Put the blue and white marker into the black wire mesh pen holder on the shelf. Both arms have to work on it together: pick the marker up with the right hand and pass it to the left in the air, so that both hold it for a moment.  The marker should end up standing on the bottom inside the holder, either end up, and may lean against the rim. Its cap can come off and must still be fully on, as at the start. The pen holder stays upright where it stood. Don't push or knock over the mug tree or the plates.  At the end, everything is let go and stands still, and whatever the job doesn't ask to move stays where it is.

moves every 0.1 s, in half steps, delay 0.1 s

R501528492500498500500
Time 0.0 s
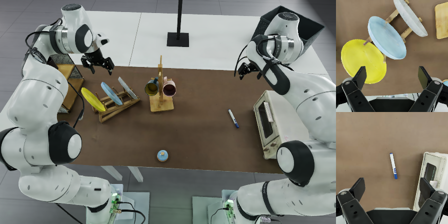C558 R611674410499600506600501502088e608617287 L419674419501600501599500488088e413619299

R503556484498496500500
R504582476498494500500
R506592470500490500500
R506590466500490500500
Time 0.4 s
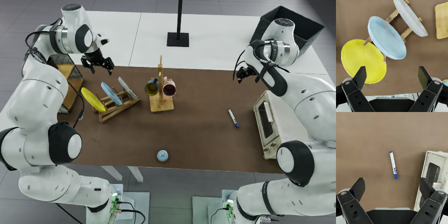C558 R611683409499600504600501503088e608617286 L419674419501600501599500488088e413619299

R507586461502490500500
R507582457502490500500
R509580455504490500500
R509580455504490498500
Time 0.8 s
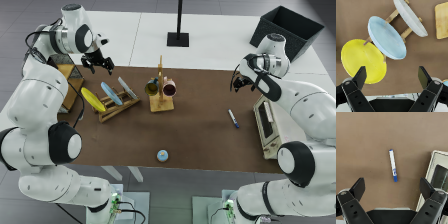C558 R611698406499600502600501507088e608617286 L419674419501600501599500488088e413619299

R509582455502490498500
R509582457502488498500
R511582459502488498500
R511582463502488498500
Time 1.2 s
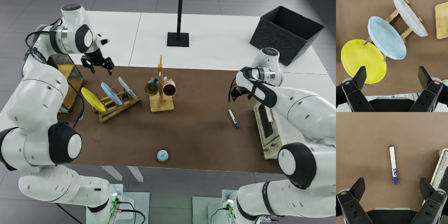C558 R612712402499600500599501511088e609617285 L419674419501600501599500488088e413619299

R512582467502488498500
R512584471502488498500
R510588475502490498500
R511592479502490498500
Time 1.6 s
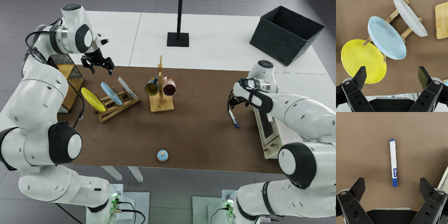C558 R612725397499600500599501516088e609617285 L419674419501600501599500488088e413619299

R511594485502490498500
R511590491502492498500
R510578495500494498500
R510564497500494498500
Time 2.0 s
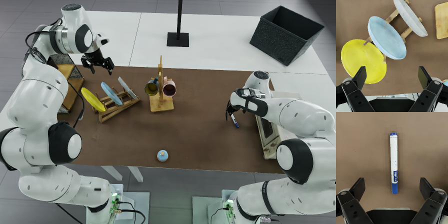C558 R612739394499600500598501519088e609618288 L419674419501600501599500488088e413619299

R508542499
R508534501
R508528503
R508526503
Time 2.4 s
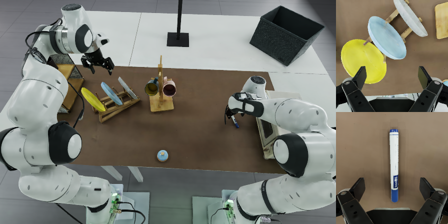C558 R613746394499600499598501520088e608619293 L419674419501600501599500488088e413619299

R506524502
R506524502
R506522502
R506522504
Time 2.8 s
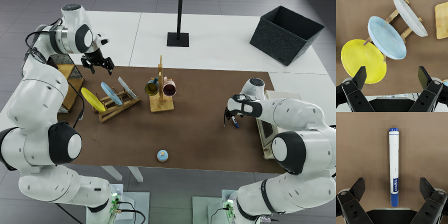C558 R613750394499600499598501520088e608619295 L419674419501600501599500488088e413619299

R506520504
R506514504
R506508504
R506504504
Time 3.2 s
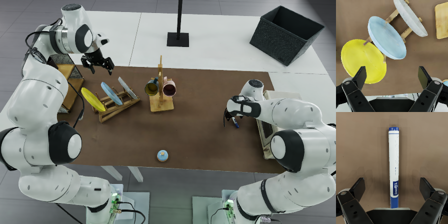C558 R613752393500600499598501521088e608620296 L419674419501600501599500488088e413619299

R506502504
R504502502
R504502500
hold
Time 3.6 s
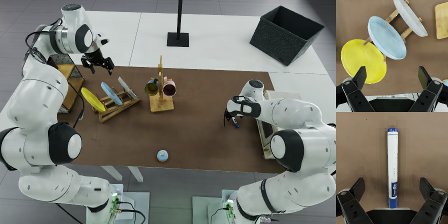C558 R613752394500600499598500521088e608620296 L419674419501600501599500488088e413619299

hold
hold
R502504500500500500483
R502506500500500500483
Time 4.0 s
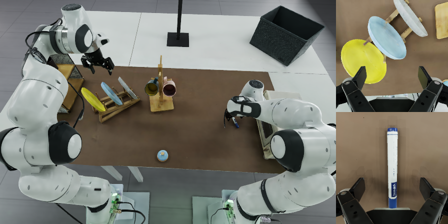C558 R614753394500600500598500522088e608620296 L419674419501600501599500488088e413619299

R502506500500500500460
R502504500500500500460
R500502500500500500460
R500502500500500500460
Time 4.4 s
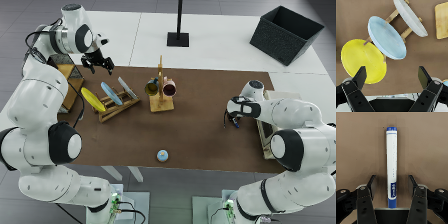C558 R614753394500600500598500522046e608620297 L419674419501600501599500488088e413619299

R500502500500500500463
R500502500500500500471
R500500500500500500486
R500500500500500500487
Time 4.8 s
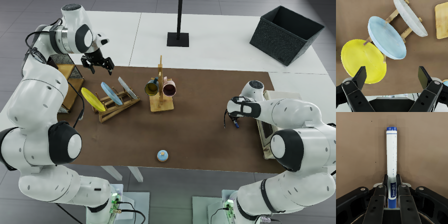C558 R614753394500600500598500522014e608620296 L419674419501600501599500488088e413619299

R500500500500500500487
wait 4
R496472500 L517494491502500496500
R492442501502498500490 L535488482503500490500
R492438499 L537486481503500490500
R480414495504492504490 L548480471507500485500
R467400488507486508490 L556476464509498481500
R457388485509482509490 L563474455511498479500
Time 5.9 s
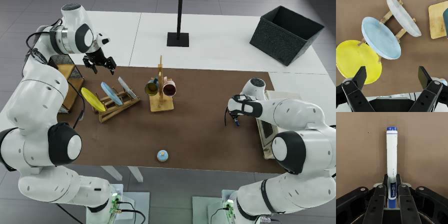C558 R613747396499600503597500525014e608619292 L424672418507600503599494487088e413618297

R457404481507486510490 L549478458509498483500
R444408478507486514490 L551478456509498483500
R434412475507484516490 L557478456509496479500
R422410473509480517490 L565476453508496477500
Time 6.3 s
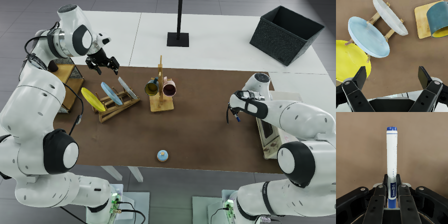C558 R610736396496600507595501532014e608617285 L430669415514599506598487487088e412617292

R432424473507484516490 L555480458509496481500
R426424471509482515490 L555478458509496481500
R422426469509482515490 L559478456509496479500
R412422470509478517490 L565476453510496477500
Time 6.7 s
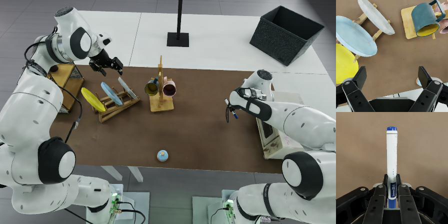C558 R602726396490599512591504540014e608616278 L438667411523597509597478487088e412617286

R422432469507482516490 L553480458509496481500
R420432468509482515490 L555478456509496481500
R416432468509482515490 L559476456509496479500
R406428469509478517490 L565474453510496475500
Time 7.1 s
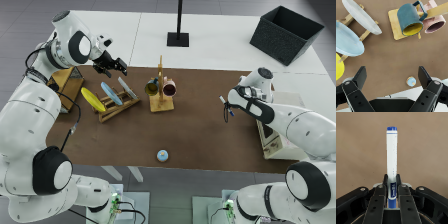C558 R592718396484597516587506549014e609616272 L446664407532594512594470486088e411616280

R420438468507482516490 L553480458509496479500
R418438468507482516490 L553480456509496479500
R414436468509480517490 L557478456509496479500
R404432469509478519490 L563474453508496477500
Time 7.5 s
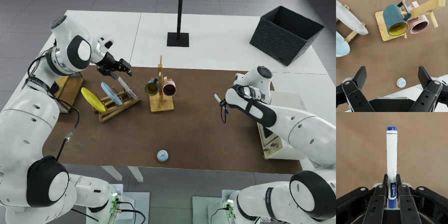C558 R582711395478596520582507557014e609616268 L453661403541590516591461485088e411617274

R418442470509482515490 L553478458507498481500
R416440470509482515490 L553478456509496481500
R410440472509480517490 L555476456509496479500
R402436473511478519490 L563474453510496475500
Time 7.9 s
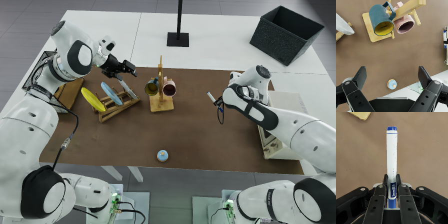C558 R572705393471593522575508565014e610616264 L461659399549585518587453484088e410617268

R416442478509482515490 L551478456507496479500
R414440480511482515490 L551480458507496479500
R409438482513480517490 L553482460509496479500
R398434481513478519490 L561482460508496477500
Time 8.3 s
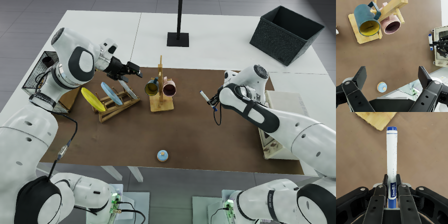C558 R561699392464590523568509572014e611616262 L469656395557579521582446483088e409618263

R413442482511482517490 L551486462507498481500
R412442480511480517490 L550490464507498481500
R408440480511480517490 L550492468509498481500
R398436481513478517490 L556494472509498479500
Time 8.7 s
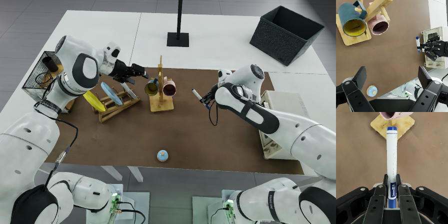C558 R549694391457587525560508579014e612616262 L477655392564573524577439482088e408619260

R413444482509482515490 L546496475509498483500
R411444482509480517490 L544500477509500485500
R409444482511480517490 L545502481509500485500
R399440485511478519490 L549506483509502485500
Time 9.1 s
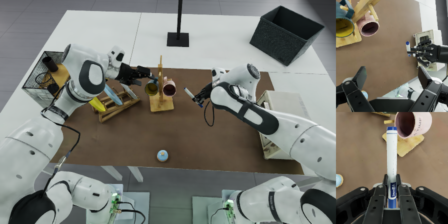C558 R538688390450583525552506585014e612616263 L484655390569568526573434482088e407620258

R413448488509482515490 L541504483509502487500
R407448489509480515490 L539508487507502489500
R403448493509480515490 L537510491508500493500
R397450495509478517490 L538510495506500494500
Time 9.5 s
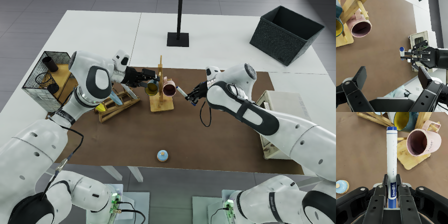C558 R528682388443578525544503590014e612616263 L490657390572564527569430480088e406620258

R408456496507482516490 L534510496506502496500
R416462500507484514490 L532512500504502496500
R426466501505488512490 L530512506
R432466499503490510490 L529514510
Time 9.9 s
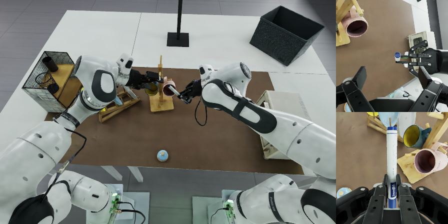C558 R518678387438574524536500593014e611616265 L494659389573563528568430480088e407620258

R438468498503490510490 L529512512
R444470498501492510490 L527512512
R452474497501494510490 L525508510
R460478499501496508490 L525506510
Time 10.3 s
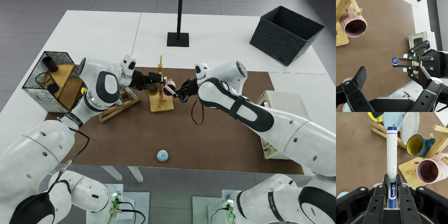C558 R513675387435573523532499595014e610616267 L497661389573563528568430480088e407619259

R466482498499496508490 L525506510
R470482498498496506490 L527508512
R472484498498496506490 L527508512
R472484498498498506490 L523506512
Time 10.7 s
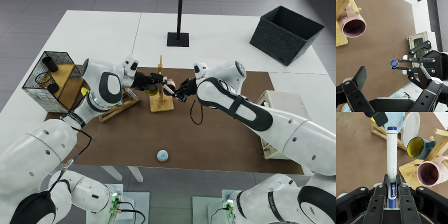C558 R512675387435572523532498595014e610616268 L498663390573563528568430480088e408619260

R474484496498498506490 L519502511
R474484496498498506490 L517498509
R474484496498498506490 L515496507
R474484496498498506490 L515494507
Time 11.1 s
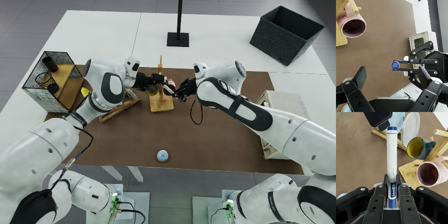C558 R512675387435572523532498595014e610616268 L499664390573563528568430480088e408619261

R474484496498498506490 L515494507
R476486498498498506490 L515494507
R482492499 L515494507
R492496503 L515494507
